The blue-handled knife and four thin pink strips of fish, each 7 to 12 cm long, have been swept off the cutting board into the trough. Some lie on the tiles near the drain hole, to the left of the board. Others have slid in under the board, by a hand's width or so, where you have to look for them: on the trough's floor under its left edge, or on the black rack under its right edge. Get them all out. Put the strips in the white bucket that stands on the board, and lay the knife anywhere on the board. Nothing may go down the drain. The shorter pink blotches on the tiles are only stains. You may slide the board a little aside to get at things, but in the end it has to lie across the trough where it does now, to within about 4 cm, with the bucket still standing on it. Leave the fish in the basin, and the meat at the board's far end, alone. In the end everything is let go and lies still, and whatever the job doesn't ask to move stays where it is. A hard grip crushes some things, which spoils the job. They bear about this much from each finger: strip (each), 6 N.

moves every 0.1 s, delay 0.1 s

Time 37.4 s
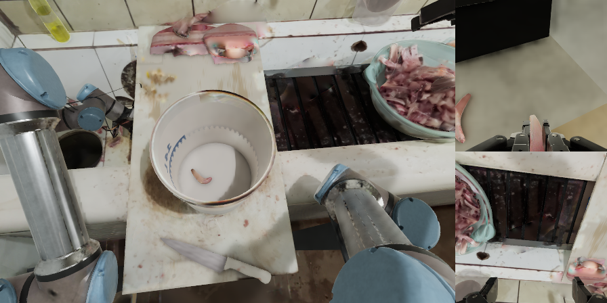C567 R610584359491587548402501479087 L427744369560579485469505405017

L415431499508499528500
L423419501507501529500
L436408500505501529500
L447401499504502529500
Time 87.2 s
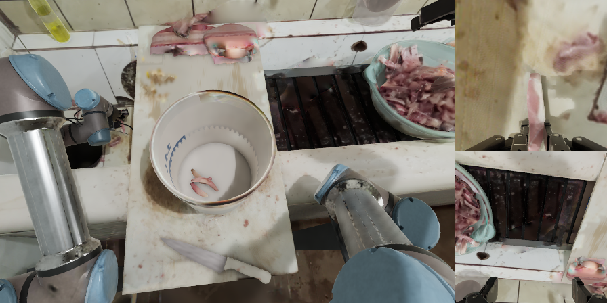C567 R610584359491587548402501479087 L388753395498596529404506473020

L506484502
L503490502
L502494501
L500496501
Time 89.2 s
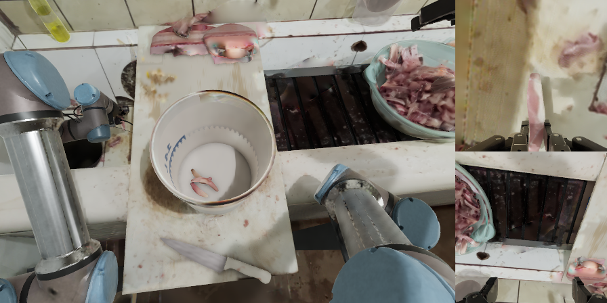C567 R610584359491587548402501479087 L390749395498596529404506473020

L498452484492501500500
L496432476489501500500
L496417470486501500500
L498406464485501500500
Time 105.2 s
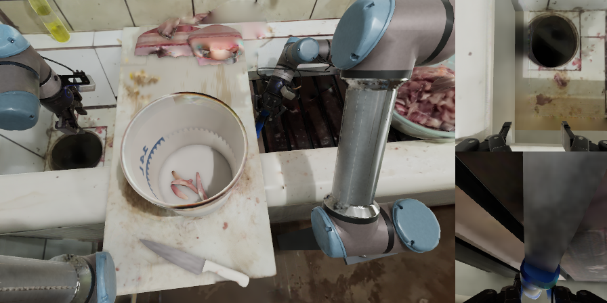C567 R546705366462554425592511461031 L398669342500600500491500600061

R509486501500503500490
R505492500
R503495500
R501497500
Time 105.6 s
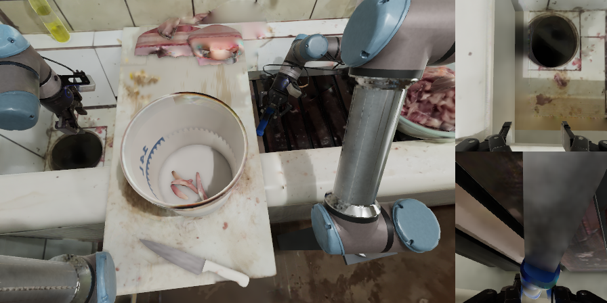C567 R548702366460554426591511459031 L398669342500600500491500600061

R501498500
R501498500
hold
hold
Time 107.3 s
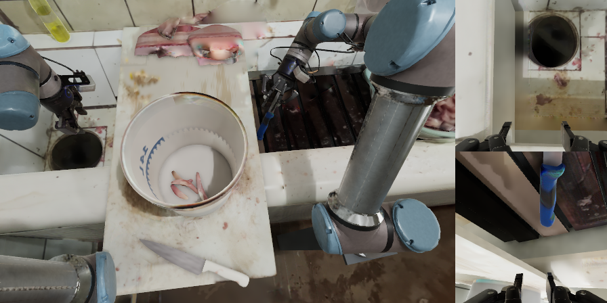C567 R541675365454555430587510451030 L398669342500600500491500600061

R395484493500503501500
R390494494
R389500494
R388503494499501501500
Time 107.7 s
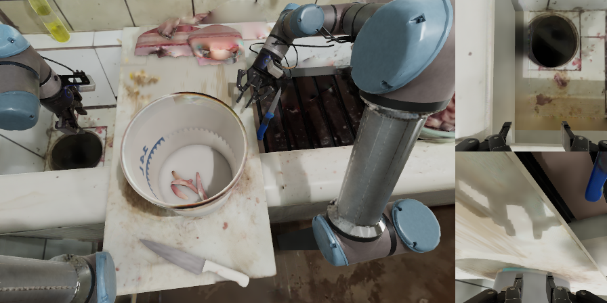C567 R516671363452555432585510449030 L398669342500600500491500600061

R399512494
R410520494
R432527495
R450531495
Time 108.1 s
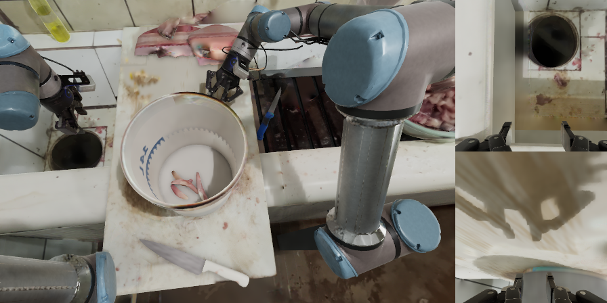C567 R493674362452555432585510448030 L398669342500600500491500600061

R468529497
R481526498
R489519499
R494512499
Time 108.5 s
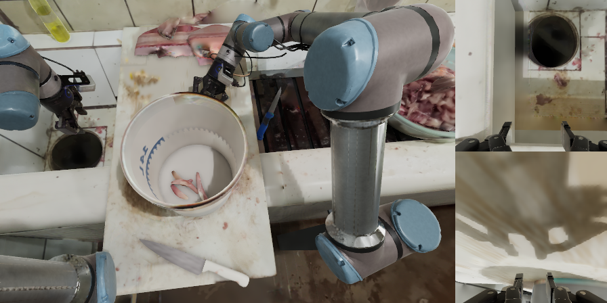C567 R485680361452554431585510448030 L398669342500600500491500600061

R497508500500501500530
R498505500500501500530
R499504500499501500530
R499504499499500500530
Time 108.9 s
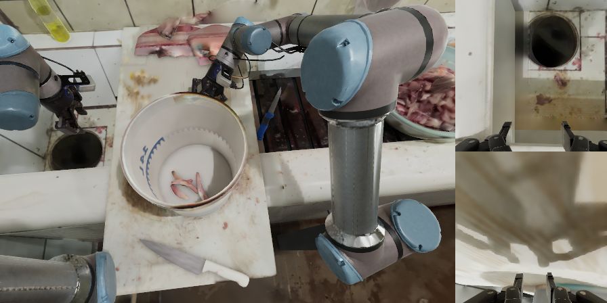C567 R485681361451555432585511448045 L398669342500600500491500600061

R499503499499500500514
R500502499
hold
hold
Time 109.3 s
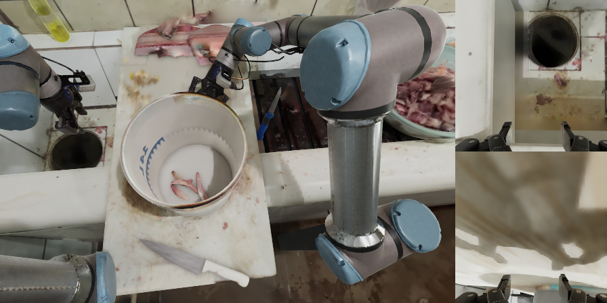C567 R485682361451554431585510448059 L398669342500600500491500600061

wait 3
R503494502
R506488503
R522479506501500499500
R538471510
R562474512502498497500
R582481513502497496500
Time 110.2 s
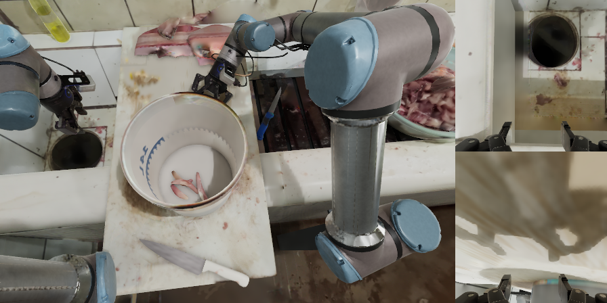C567 R490677363452555431585510448059 L398669342500600500491500600061

R597488513503497495500
R606493513503497494500
R610497513503496494500
R612499513503496494500
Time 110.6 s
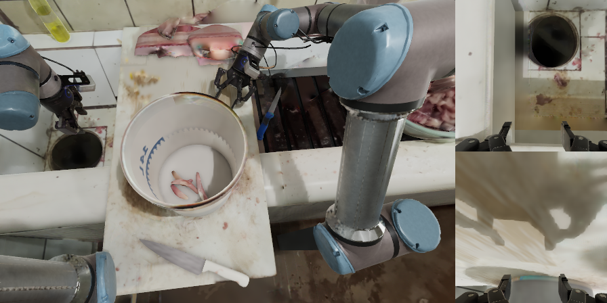C567 R514675366456558431587507451059 L398669342500600500491500600061

R609513511503496493500
R605526509504495493500
R586546505504495493500
R567563502504495493500
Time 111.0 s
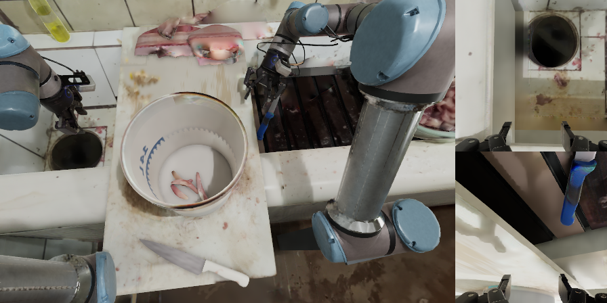C567 R539679369462562432589504454059 L398669342500600500491500600061

R544568499504496494500
R526569496503497495500
R513556496502498496500
R505544496501498498500
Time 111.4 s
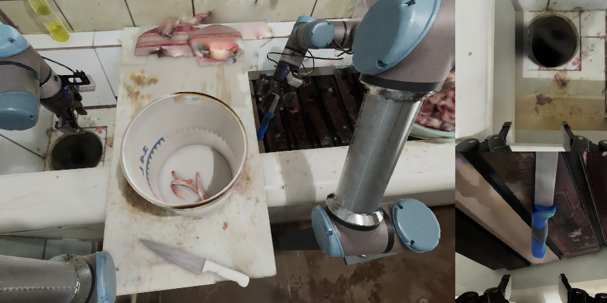C567 R549695369467566432590501457059 L398669342500600500491500600061

R502528497
R501517498
R500509498
R500505499
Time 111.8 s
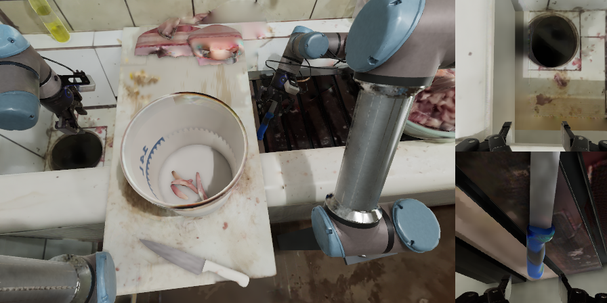C567 R550701369469567432591500458059 L398669342500600500491500600061

R500502499
hold
hold
hold
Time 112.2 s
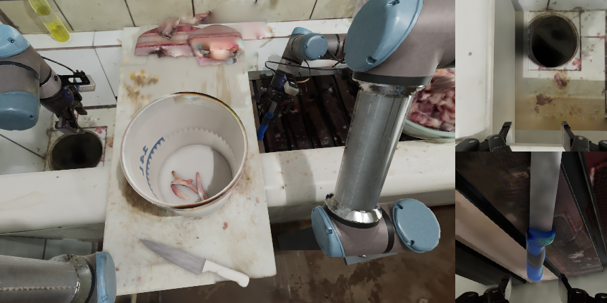C567 R550702368469567432591500458059 L398669342500600500491500600061

hold
R500503498
R500507497
R500514495
R499521493
R499523493
R499524493
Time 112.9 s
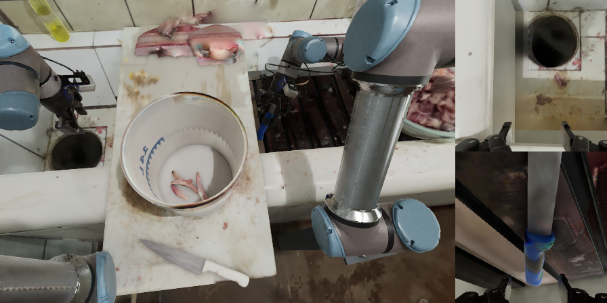C567 R550705367469567432591500458059 L398669342500600500491500600061

R499521495
R499518496
R499512497
R499508498
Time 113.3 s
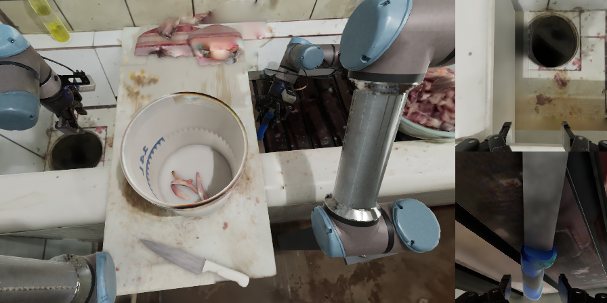C567 R550710366469567432591500459059 L398669342500600500491500600061

R499505499500501500460
R499503500500501500460
R499502500500501500460
hold
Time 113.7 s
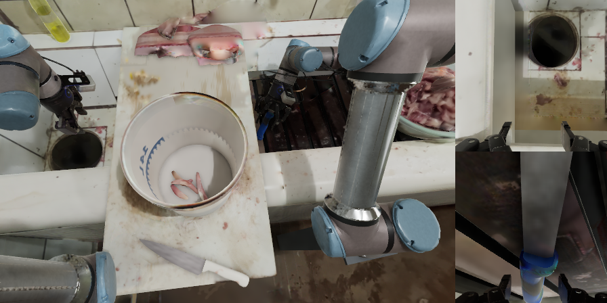C567 R549712366469567432591500458044 L398669342500600500491500600061

R500501500500500500460
R500500500500500500469
R500500500500500500470
R500500500500500500469
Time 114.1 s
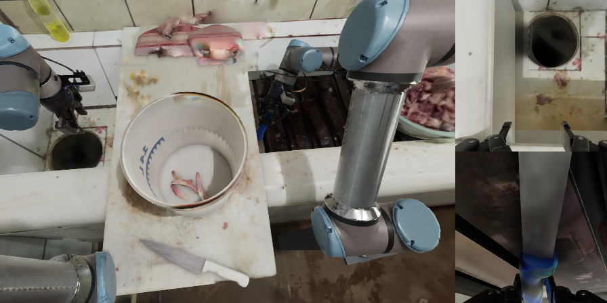C567 R549712366468567432591500458031 L398669342500600500491500600061

R501495500
R501490500
R504481501
R508472501
R509472502
R509475502
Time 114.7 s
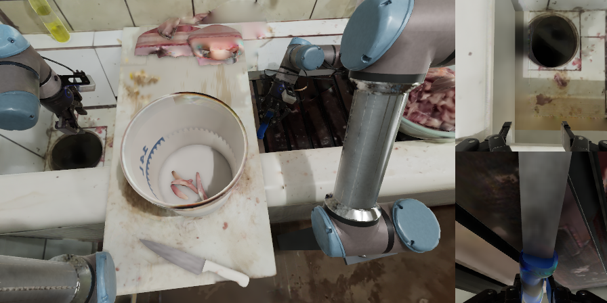C567 R550708366468566432591500458030 L398669342500600500491500600061

R507482501
R504488501
R503492501
R502495501
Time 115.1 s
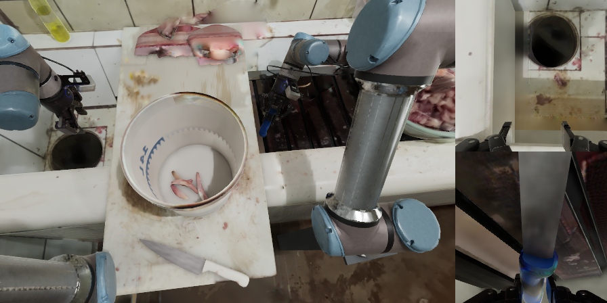C567 R551704366468566432591500458030 L398669342500600500491500600061

R501496501
R501497501
R501498501
hold
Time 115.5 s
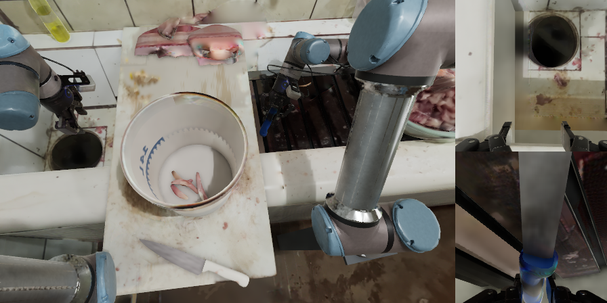C567 R552703366468566432591500458030 L398669342500600500491500600061

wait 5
R500494500
R501487500
R501468501
R501451502500502500490
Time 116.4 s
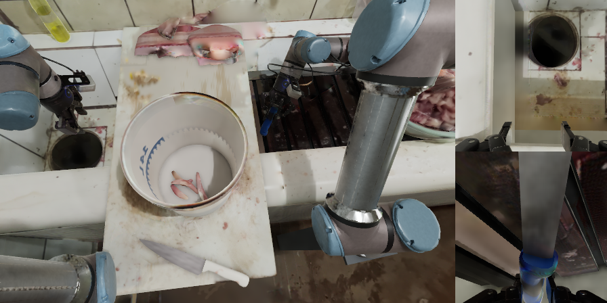C567 R552701366468567432591500458030 L398669342500600500491500600061

R490432502
R479418502499504500490
R455422500499504500490
R434430497499505500490
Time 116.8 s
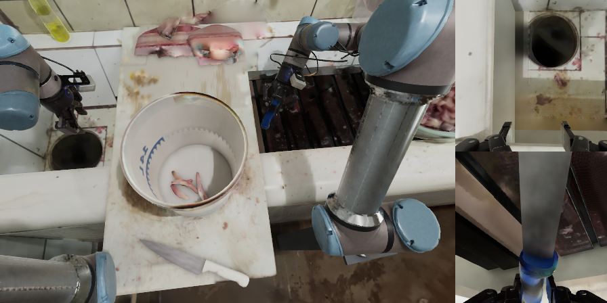C567 R549685367467567433590500456030 L398669342500600500491500600061

R415450495500504500490
R402468493500504500490
R395482492500504500490
R391491491500504500490
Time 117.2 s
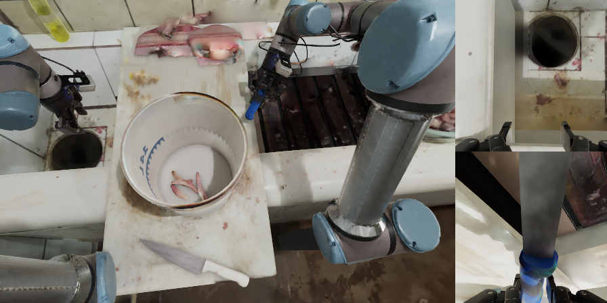C567 R529673366465567434588500453030 L398669342500600500491500600061

R390498491500504500490
R390501491500504500490
R401510491
R412518492
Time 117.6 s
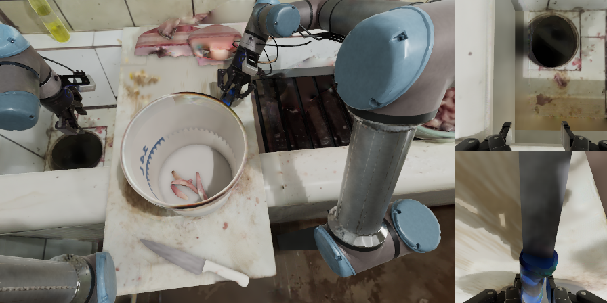C567 R503672365462567436586500450030 L398669342500600500491500600061

R433526493
R451530494
R469529496
R481526497
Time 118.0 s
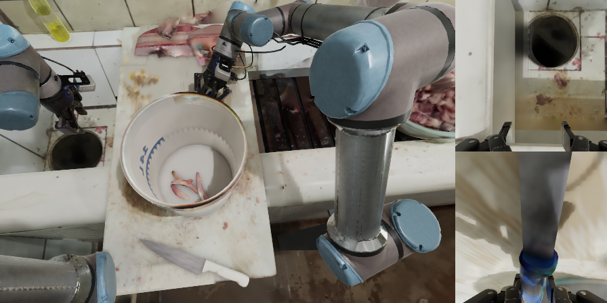C567 R487678363462567436586500449030 L398669342500600500491500600061

R490519498
R494513498
R497508499500500500530
R498506499500500500530
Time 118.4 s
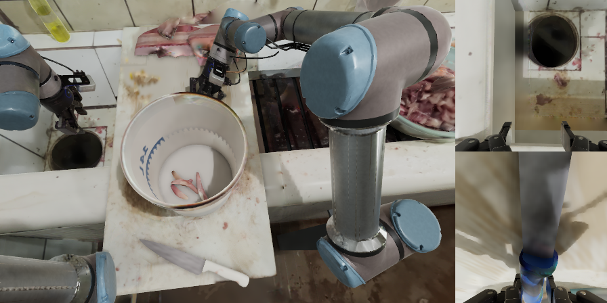C567 R485682363462567436586500449030 L398669342500600500491500600061

R499504499500500500530
R499503498500500500530
R500503498499500499523
R500502498499500499506
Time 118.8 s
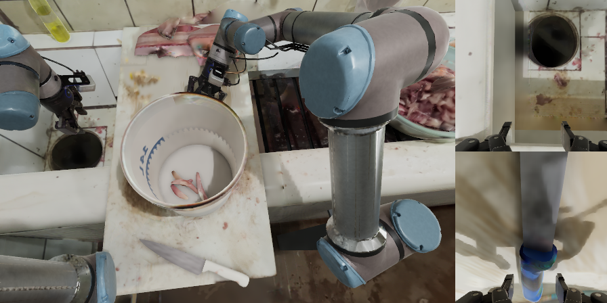C567 R485683363462567436586501449060 L398669342500600500491500600061

hold
hold
hold
hold
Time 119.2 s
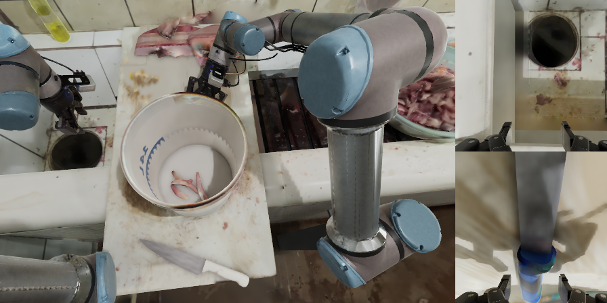C567 R485683362462567436586499449060 L398669342500600500491500600061

hold
R500493502 L501506499
R501487502 L503512499
R504468504 L508530497
R507451506 L513546496
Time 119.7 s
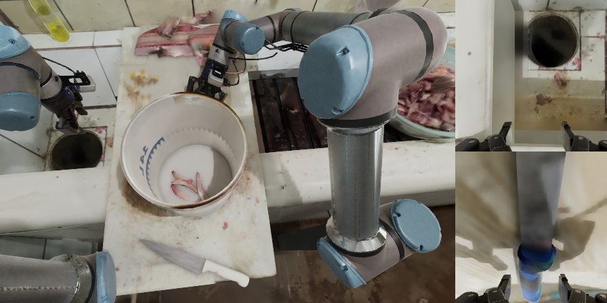C567 R485682362463567436586499449060 L399670342500600500491500600061

R529442510504503498500 L517560495
R549439513506506496500 L519568494
R571444516508508494500 L524561495
R586450516510510493500 L529551496
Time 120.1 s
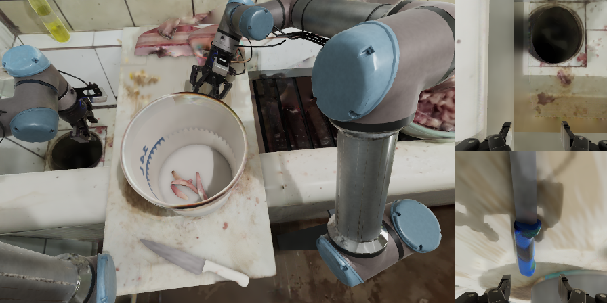C567 R492668365462569439585499447060 L403684341500600500491500600061

R595455517510511492500 L529535498
R600458517511512491500 L529521499
R602460517511512491500 L525512500
R603461517512512491500 L521506500
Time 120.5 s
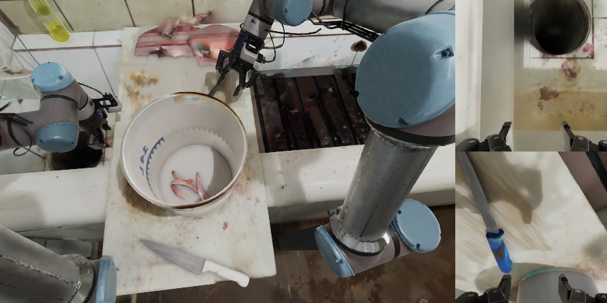C567 R515657370462577448579498439060 L410692340500600500491500600061

R603462517512512490500 L520503501
R603462518512512490500 L520501502
R600463517511511491500 L524501502
R597465516511511491500 L525500502
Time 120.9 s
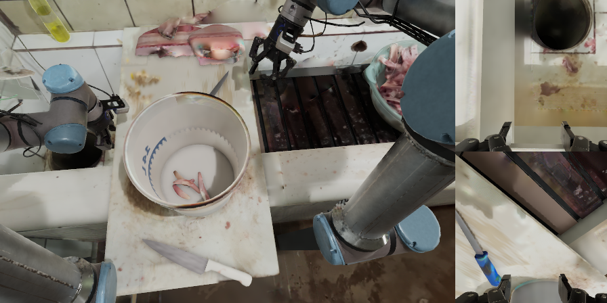C567 R540648375464584460573498431060 L414693340499600500490500600061

R585469514509510492500 L526500502
R574473511508508493500 L526500502
R556479508506506495500 L526500502
R542485506504505496500 L526500502
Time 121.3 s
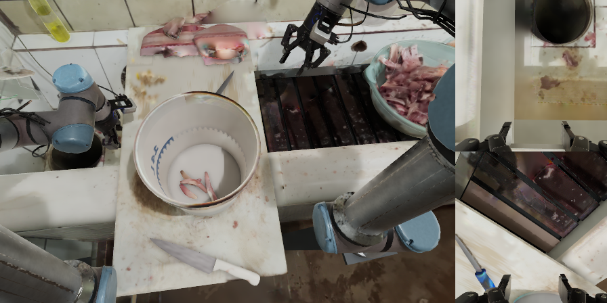C567 R560641378467589469567499426060 L419693341499600500490500600061

R527490503503503498500 L524501502
R516494502 L523501502
R509497501 L517501502
R504498500 L512500501
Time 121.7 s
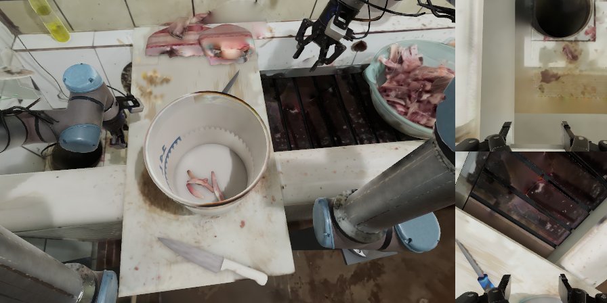C567 R566638379468590472565500424060 L425693341499600500490500600061

R502499499 L503499500
L495498500
L483490498
L472482497
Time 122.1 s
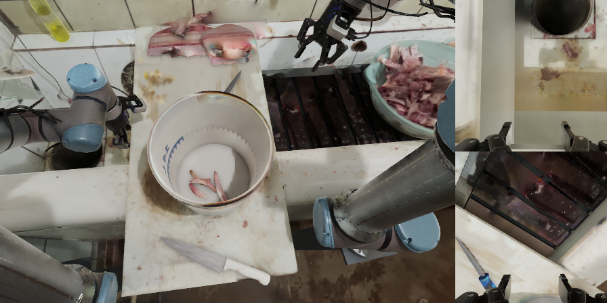C567 R566638379468591472565500424060 L425693342500600500491500600061

L463463496
L460447496
L460437496
L461431497
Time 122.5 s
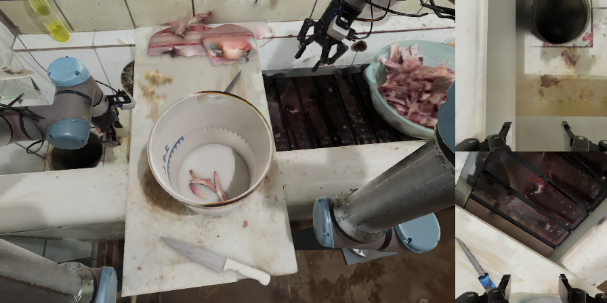C567 R567638379468591473565500424060 L417684341500600500491500600061

L466436497
L470443497
L477456498
L483467498
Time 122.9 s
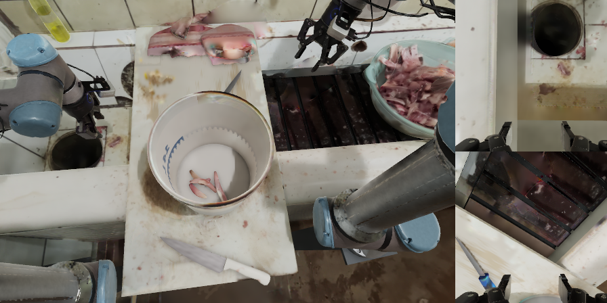C567 R566638379468591473565500424060 L409669340500600500491500600061

L489478499
L493487500
L496492500
L498496500
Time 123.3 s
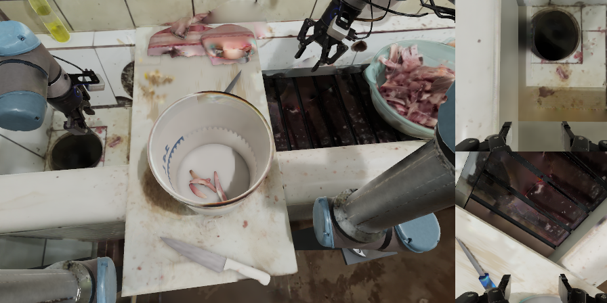C567 R566638379468591473565500424060 L406664340500600500491500600061

L499497500
hold
hold
hold
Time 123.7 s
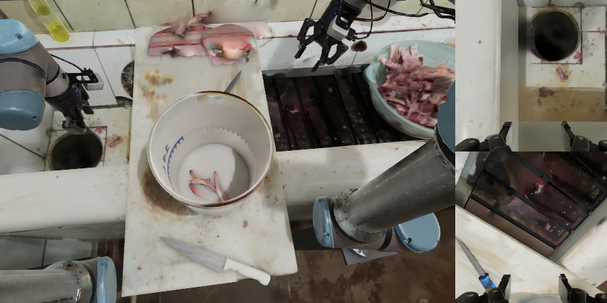C567 R566638379468591473565500424060 L406664340500600500491500600061

hold
hold
hold
hold
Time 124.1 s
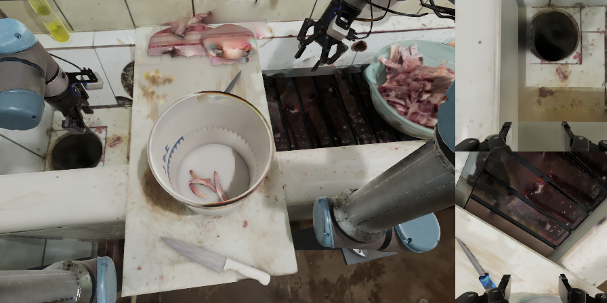C567 R566638379468591473565500424060 L406663340500600500491500600061

hold
hold
hold
hold
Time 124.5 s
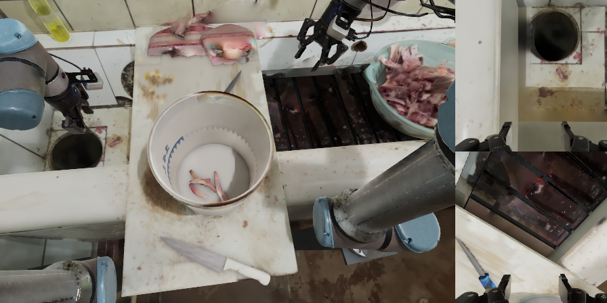C567 R566638379468591473565500424060 L406663340500600500491500600061

hold
hold
hold
hold
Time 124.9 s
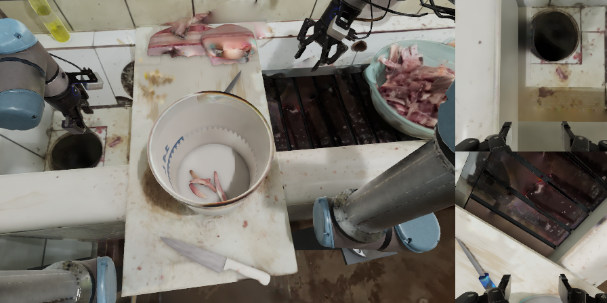C567 R566638379468591473565500424060 L406663340500600500491500600061

done
